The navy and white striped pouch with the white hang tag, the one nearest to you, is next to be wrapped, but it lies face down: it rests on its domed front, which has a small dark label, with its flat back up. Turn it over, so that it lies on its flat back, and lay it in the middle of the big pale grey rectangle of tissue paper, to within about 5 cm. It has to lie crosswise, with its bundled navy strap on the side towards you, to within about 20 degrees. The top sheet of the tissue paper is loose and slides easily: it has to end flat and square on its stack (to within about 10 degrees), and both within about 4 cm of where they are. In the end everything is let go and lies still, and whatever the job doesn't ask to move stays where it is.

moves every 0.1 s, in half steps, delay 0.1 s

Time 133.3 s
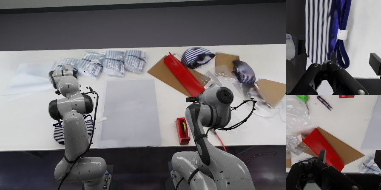C555 R581702381499587549400499499089e569661230 L358771406507573432481568571065e404675355

L483508519483520483500
L485498517489514491500
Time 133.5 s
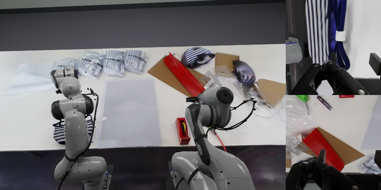C555 R581702381499587549400499499089e569661230 L358773406508568427489573567065e402683359

L489490513496508496500
L491484509496506498500
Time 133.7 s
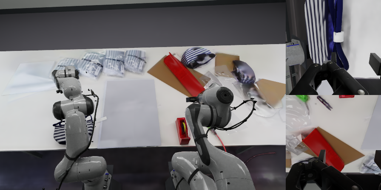C555 R581702381499587549400499499089e569661230 L357775407507566426492575566065e401687360

L491482507498506498500
L492484505
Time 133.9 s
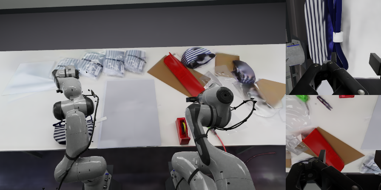C555 R581702381499587549400499499089e569661230 L357774408507566425493575566065e400688361

L494490502
L496496500
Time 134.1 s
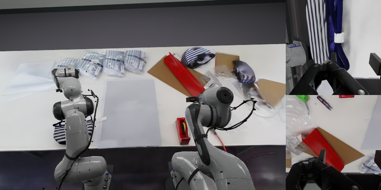C555 R581702381499587549400499499089e569661230 L356773408506566425494575566065e400689361

hold
hold
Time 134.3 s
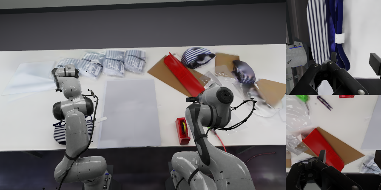C555 R581702381499587549400499499089e569661230 L356772408506566425495575566065e399689361

hold
hold
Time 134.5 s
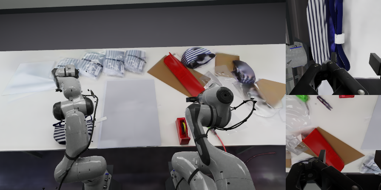C555 R581702381499587549400499499089e569661230 L356773408506566425495575565065e399689361

hold
hold
